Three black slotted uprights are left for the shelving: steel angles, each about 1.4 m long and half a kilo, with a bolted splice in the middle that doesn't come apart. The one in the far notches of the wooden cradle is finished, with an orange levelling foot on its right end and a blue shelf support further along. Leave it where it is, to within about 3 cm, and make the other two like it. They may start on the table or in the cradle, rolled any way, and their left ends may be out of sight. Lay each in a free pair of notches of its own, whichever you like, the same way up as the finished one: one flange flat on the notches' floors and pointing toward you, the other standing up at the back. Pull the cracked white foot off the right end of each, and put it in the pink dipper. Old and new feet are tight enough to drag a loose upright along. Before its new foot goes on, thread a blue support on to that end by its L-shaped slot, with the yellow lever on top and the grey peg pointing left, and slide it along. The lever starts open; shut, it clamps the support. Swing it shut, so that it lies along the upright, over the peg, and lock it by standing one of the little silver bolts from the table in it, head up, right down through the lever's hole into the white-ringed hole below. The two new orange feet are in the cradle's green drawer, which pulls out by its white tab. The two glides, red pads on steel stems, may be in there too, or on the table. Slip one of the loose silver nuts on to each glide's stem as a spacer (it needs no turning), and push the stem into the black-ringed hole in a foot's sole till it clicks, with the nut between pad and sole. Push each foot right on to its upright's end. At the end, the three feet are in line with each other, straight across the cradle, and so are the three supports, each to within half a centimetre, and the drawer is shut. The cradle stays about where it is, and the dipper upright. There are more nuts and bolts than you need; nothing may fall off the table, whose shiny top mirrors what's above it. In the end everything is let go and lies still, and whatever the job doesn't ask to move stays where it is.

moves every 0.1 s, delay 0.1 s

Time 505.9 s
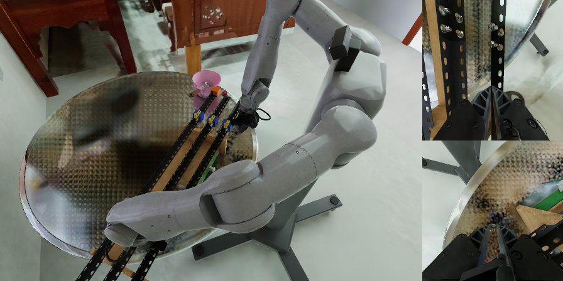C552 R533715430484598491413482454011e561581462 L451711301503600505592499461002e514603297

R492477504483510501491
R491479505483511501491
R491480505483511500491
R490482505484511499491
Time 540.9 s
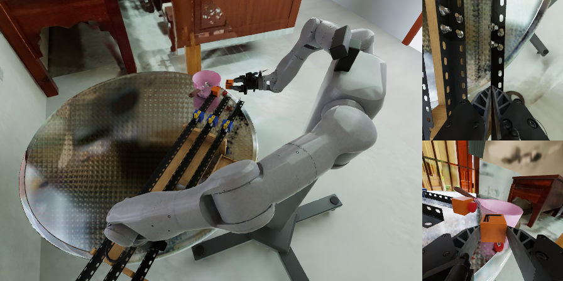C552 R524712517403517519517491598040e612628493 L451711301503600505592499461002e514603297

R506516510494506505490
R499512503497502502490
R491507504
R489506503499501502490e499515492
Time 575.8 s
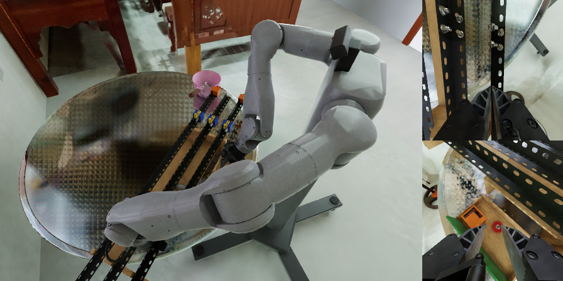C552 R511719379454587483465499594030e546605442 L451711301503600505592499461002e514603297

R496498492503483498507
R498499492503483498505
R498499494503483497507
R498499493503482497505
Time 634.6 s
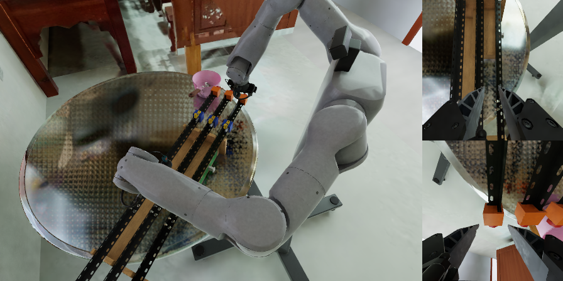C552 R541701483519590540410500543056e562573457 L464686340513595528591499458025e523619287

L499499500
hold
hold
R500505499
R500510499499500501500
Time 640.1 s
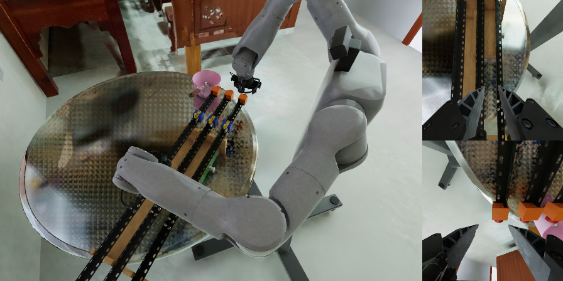C552 R545695479514594531409500542058e570565460 L463686340513595528591500458025e523619287

R515492495494501503500e519487504
R511493497495501502500e515490501
R512494496495500502500
R513494496495500502500
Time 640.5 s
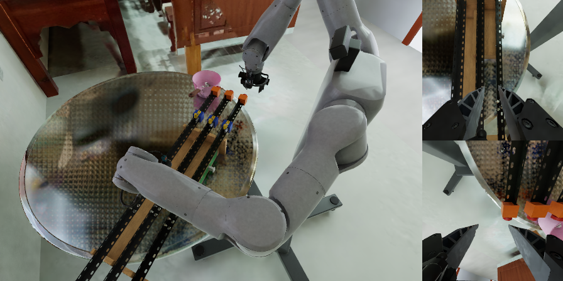C552 R551691478510597522409500542058e579559463 L463686340513595528591500458025e523619287

R511495496496500502500
R509496497497500502500
R507497497497500502500
R506497498497500501500
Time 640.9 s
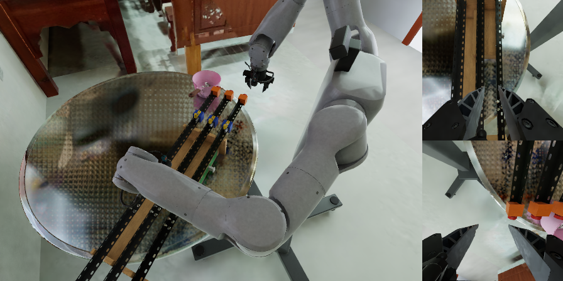C552 R555689476508598517409500542058e585557464 L463686340513595528591500458025e523619287

R505498498
R505498498498500501500
R506498498497500501500
R505498498
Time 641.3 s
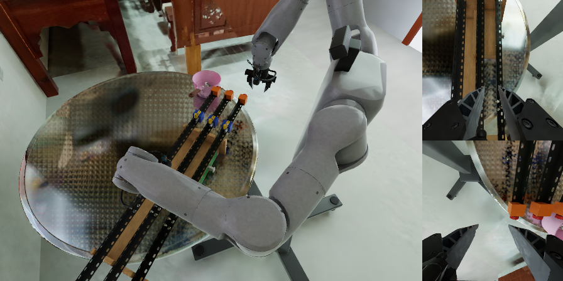C552 R557689476506599514409500542058e588556465 L463686340513595528591500458025e523619287

R503499498
R502500499
hold
hold
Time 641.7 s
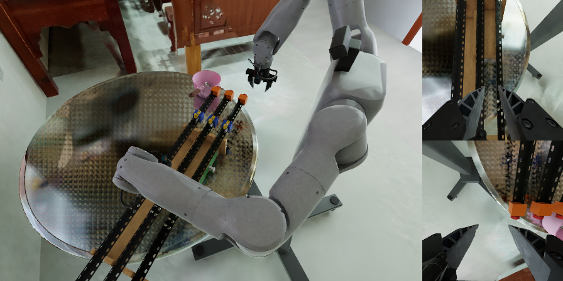C552 R557688476506599513409500542058e589555465 L463686340513595528591500458025e523619287

hold
hold
hold
hold
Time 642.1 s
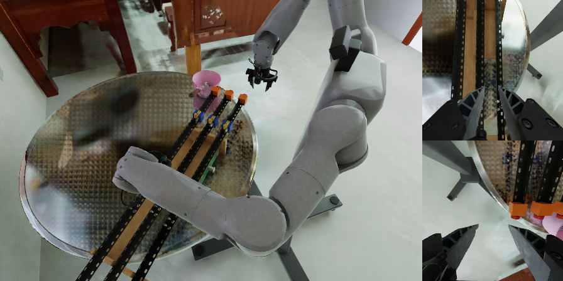C552 R558688476506599513409500542058e589555465 L463686340513595528591500458025e523619287

hold
hold
hold
hold
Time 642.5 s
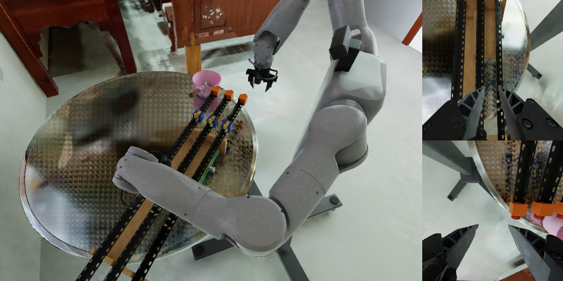C552 R558688476506599513409500542058e589555465 L463686340513595528591500458025e523619287

hold
hold
hold
hold
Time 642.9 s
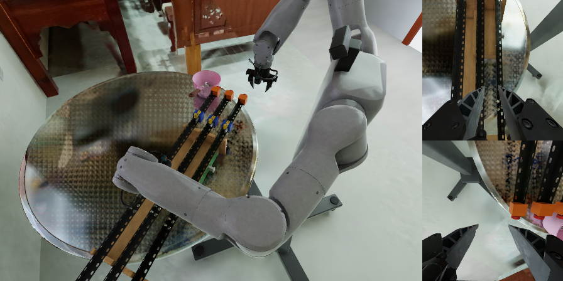C552 R558688476506599513409500542058e589555465 L463686340513595528591500458025e523619287

done
